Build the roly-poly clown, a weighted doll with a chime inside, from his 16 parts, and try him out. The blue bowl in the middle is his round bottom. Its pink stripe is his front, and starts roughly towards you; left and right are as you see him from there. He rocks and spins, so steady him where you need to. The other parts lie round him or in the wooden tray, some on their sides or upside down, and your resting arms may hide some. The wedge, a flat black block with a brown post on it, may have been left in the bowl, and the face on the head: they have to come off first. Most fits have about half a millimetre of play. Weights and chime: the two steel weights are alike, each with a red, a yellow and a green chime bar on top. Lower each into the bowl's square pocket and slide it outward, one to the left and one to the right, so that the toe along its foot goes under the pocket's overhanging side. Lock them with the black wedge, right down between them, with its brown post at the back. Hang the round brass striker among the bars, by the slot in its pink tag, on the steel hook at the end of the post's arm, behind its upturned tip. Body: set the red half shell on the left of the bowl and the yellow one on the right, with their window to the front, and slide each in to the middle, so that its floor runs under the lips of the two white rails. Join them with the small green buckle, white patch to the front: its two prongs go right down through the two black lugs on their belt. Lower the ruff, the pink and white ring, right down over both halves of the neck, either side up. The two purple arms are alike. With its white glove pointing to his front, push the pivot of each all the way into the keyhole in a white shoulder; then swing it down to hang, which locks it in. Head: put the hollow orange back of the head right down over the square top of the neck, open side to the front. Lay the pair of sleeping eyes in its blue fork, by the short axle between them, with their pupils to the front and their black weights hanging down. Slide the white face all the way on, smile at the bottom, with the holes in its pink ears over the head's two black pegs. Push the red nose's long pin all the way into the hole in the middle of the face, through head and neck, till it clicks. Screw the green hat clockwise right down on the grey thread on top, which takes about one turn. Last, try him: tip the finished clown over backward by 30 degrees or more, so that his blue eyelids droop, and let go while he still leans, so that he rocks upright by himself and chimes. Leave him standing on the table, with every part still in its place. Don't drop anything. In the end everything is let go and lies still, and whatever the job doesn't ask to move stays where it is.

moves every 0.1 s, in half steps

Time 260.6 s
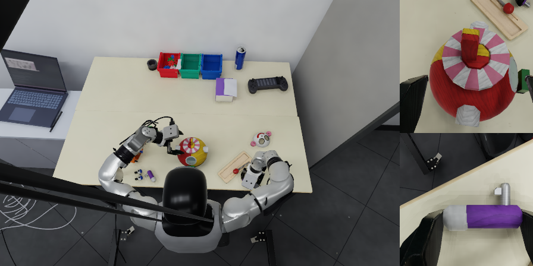C562 R548766325488596475413502548059e562693306 L477725357577564508509502400083e417696315

R498482500
R500464500
R496452500
R494452496
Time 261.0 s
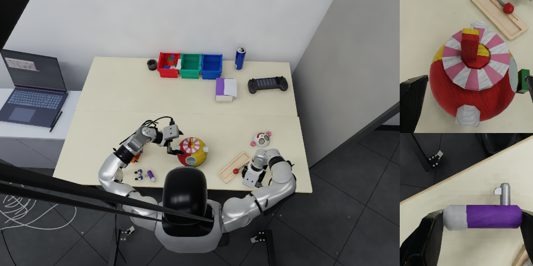C562 R549760326489596476413502548059e563690304 L477725357577564508509502400083e417696315

R494470494
R494488494
R496498496
hold
